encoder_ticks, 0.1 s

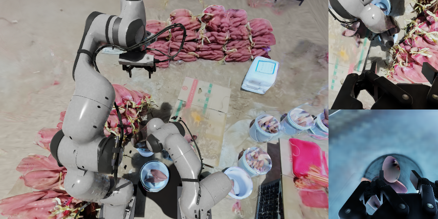R joints 34 78 4 -87 11 152 25, 414 125 62, -26 1 -97, 3 100 0, 59. L joints -4 -2 -10 -78 -2 71 -15, 473 99 918, -8 0 -100, 0 100 0, 89. Camera -106 -26 1547, 54 0 -84, 4 -100 2
2434,2931,2092,1060,2178,3778,2333,59,2003,2025,1934,1158,2031,2861,1873,89

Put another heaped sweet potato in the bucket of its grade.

2434,2823,2089,955,2181,3771,2339,59,2003,2025,1934,1158,2031,2861,1873,89
